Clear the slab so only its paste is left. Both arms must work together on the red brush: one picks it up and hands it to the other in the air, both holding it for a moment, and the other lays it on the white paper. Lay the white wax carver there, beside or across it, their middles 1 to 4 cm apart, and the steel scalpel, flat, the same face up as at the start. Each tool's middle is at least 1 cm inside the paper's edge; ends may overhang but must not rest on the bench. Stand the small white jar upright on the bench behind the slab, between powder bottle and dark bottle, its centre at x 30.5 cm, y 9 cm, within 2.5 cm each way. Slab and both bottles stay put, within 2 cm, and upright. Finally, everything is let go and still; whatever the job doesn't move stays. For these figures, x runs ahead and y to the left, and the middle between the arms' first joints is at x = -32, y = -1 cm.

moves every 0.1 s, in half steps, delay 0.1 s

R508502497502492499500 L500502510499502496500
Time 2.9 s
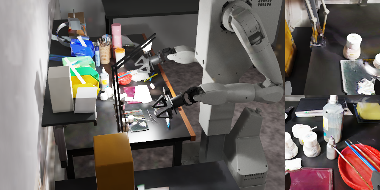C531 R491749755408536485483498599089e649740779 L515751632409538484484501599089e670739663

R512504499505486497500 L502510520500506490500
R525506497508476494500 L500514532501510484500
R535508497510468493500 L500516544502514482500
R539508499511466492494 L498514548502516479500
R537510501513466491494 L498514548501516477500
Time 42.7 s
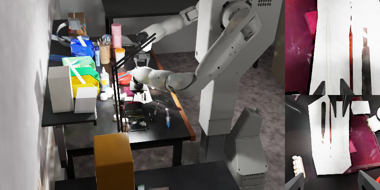C531 R500755760499567426400501502059e593701854 L495777724500586551600500500018e554704607

L497452461510500500519
L491452443514498502517
L490456431516498501526
L495462430516498501518
L497472448512498499516e539496458
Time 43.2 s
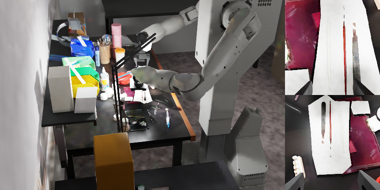C531 R500755760499567426400501502059e593701854 L495765713500579561600500500052e559700597

L500480466509500499508e530502474
L505494487
L510502497
L504502499
hold
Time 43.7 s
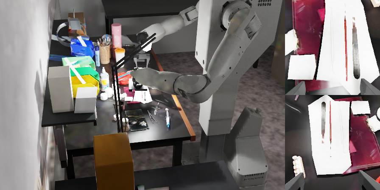C531 R500755760499567426400501502059e593701854 L494762708500577564600500500059e563700592

hold
hold
hold
hold
hold
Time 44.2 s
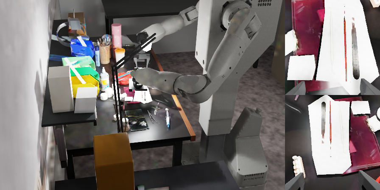C531 R500755760499567426400501502059e593701854 L494762708500577564600500500059e564700592

hold
hold
hold
hold
hold
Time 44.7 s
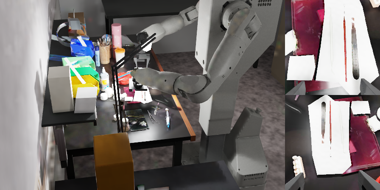C531 R500755760499567426400501502059e593701854 L494762708500577564600500500059e564700592

hold
hold
hold
hold
hold
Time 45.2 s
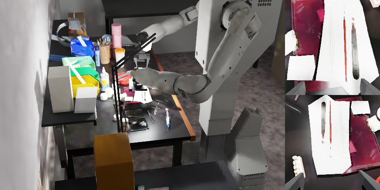C531 R500755760499567426400501502059e593701854 L494762708500577564600500500059e564700592

done
